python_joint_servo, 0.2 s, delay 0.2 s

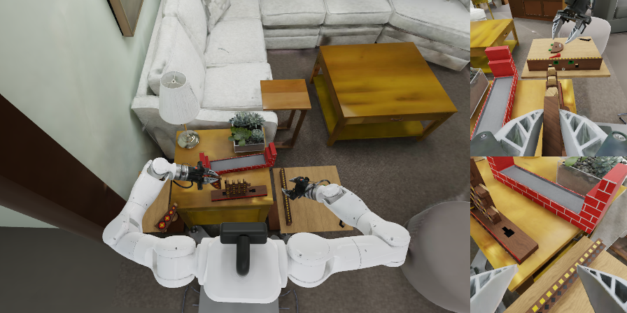R joints -35 -11 -3 -95 57 -1 23, 421 -265 153, 49 54 -68, 74 -67 0, 69. L joints 59 -32 -48 -83 -34 0 -67, 429 118 248, 9 -85 -51, -100 -8 -5, 14. Camera -98 8 1389, 50 1 -87, 0 -100 -1
right.servo_j([-0.619, -0.184, -0.059, -1.656, 1.003, -0.021, 0.400])
right.gripper.move(0.069)
left.servo_j([1.022, -0.553, -0.835, -1.448, -0.589, -0.009, -1.166])
left.gripper.move(0.014)

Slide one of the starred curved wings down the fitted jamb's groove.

left.servo_j([1.038, -0.602, -0.814, -1.398, -0.582, -0.018, -1.149])
left.gripper.move(0.000)
